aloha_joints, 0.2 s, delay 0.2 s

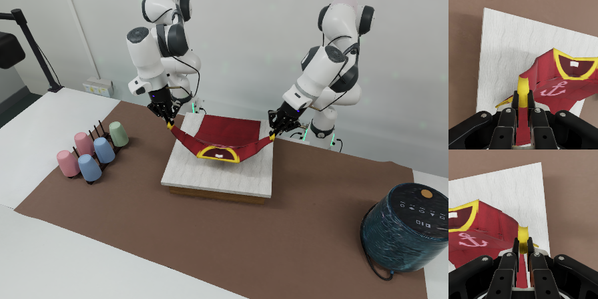R joints 11 1 7 -95 8 98 17, 530 -177 326, -3 15 -99, 3 -99 -15, 11. L joints 6 -25 -20 -125 -32 112 -22, 460 208 324, 14 -38 -91, 33 -85 40, 12. Camera 1245 288 1047, -65 -22 -73, -33 95 0
[0.106, -0.432, -0.357, -2.176, -0.554, 1.950, -0.381, 0.13, 0.197, 0.020, 0.127, -1.655, 0.145, 1.705, 0.304, 0.13]

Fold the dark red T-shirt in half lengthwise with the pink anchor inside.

[0.146, -0.105, -0.479, -2.011, -0.290, 2.057, -0.505, 0.00, 0.249, 0.280, 0.113, -1.503, 0.054, 1.808, 0.340, 0.00]
